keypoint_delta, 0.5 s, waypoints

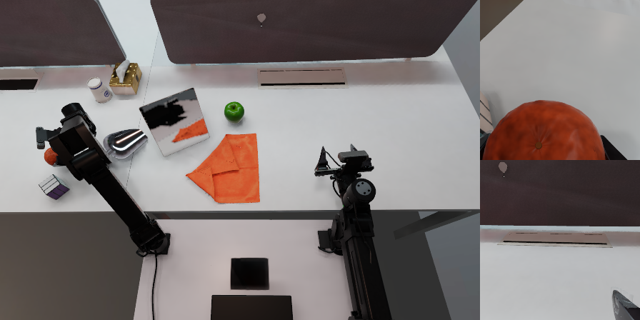R 294 739 414, -7 0 100, 100 -1 7, 88. L -678 829 448, -80 50 -32, -37 0 93, 73. Camera 899, -2 89 46, 100 2 0

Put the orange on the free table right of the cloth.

L661384472528499572443499642
